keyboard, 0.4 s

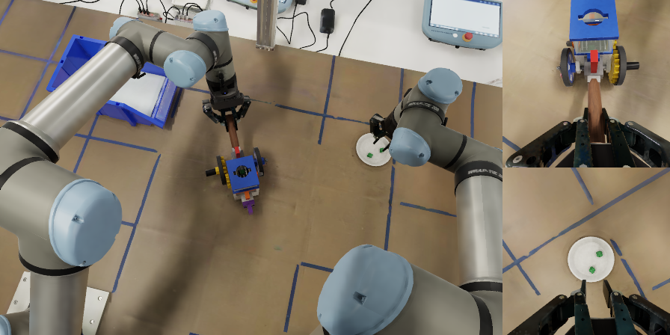R 374 869 352, 0 100 0, 73 0 -68, 30. L -57 873 408, 12 90 -41, -98 3 -22, 23. Camera 972, 0 95 31, 100 0 0

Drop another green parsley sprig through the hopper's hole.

R> a1 f24 s1 L> x23
